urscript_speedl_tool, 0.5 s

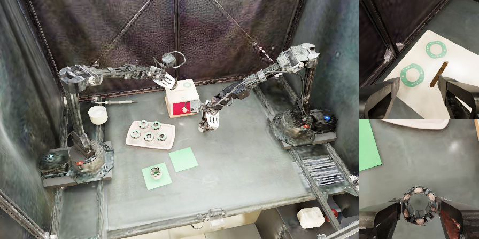R 113 978 816, -37 93 -1, -3 0 100, 46. L -36 890 1018, 48 72 51, 73 0 -68, 52. Camera 1040, 0 75 66, 100 0 0

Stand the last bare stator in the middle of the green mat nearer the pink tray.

speedl(in_tool([0.083, -0.117, 0.033, 0.09, 0.00, -0.23]), a=5) # right
rq_move(100) # right
speedl(in_tool([-0.011, -0.009, 0.031, 0.01, 0.01, -0.01]), a=5) # left
rq_move(0) # left
